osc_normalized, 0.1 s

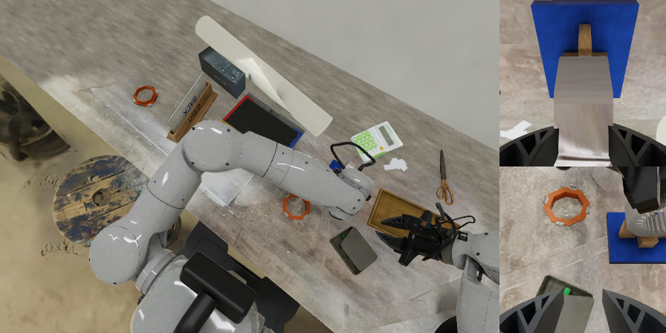R 401 -272 206, 1 58 -82, 100 -2 0, 29. L 499 -121 140, 51 -2 -86, 2 100 -1, 37. Camera 119 -26 954, 28 20 -94, 57 -82 0

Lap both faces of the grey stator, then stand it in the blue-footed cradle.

[0.000, 0.000, 0.000, 0.000, 0.000, 0.000, 0.34, 0.001, 0.002, -0.005, 0.000, 0.000, 0.000, 1.00]
